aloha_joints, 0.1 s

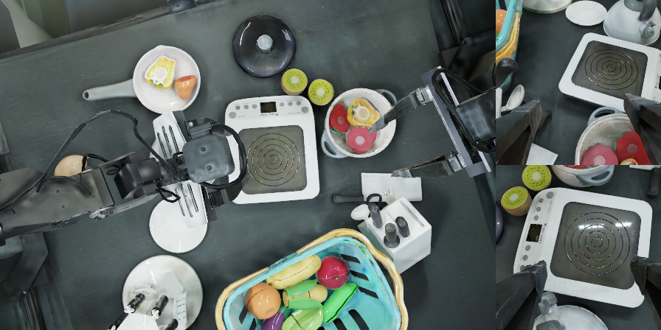R joints 2 -4 35 -9 9 11, -16 -13 150, 0 75 -66, 100 0 0, 62. L joints 8 -51 76 -3 -3 0, 40 199 157, 12 -90 -41, -99 -15 5, 62. Camera 17 -2 788, -2 1 -100, 29 96 0
[0.142, -0.883, 1.328, -0.056, -0.046, 0.003, 1.00, 0.035, -0.076, 0.614, -0.158, 0.164, 0.189, 1.00]

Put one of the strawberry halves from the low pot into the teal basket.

[0.135, -0.861, 1.214, 0.110, 0.175, -0.202, 1.00, 0.060, -0.188, 0.615, -0.038, 0.330, 0.115, 1.00]
